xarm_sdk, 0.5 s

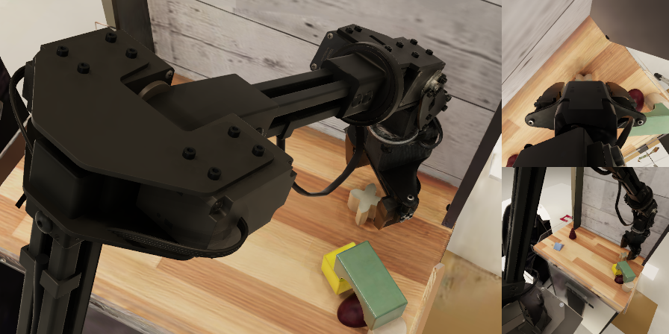R 345 -99 48, 1 0 -100, -70 -71 0, 51. Camera 11 -144 601, 47 23 -85, 44 -90 0
arm.set_servo_cartesian([345.3, -99.3, 48.2, -179.8, -0.3, -44.5])
arm.set_gripper_position(841)

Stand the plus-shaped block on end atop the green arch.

arm.set_servo_cartesian([345.7, -96.8, 46.9, -179.9, -0.1, -43.7])
arm.set_gripper_position(842)
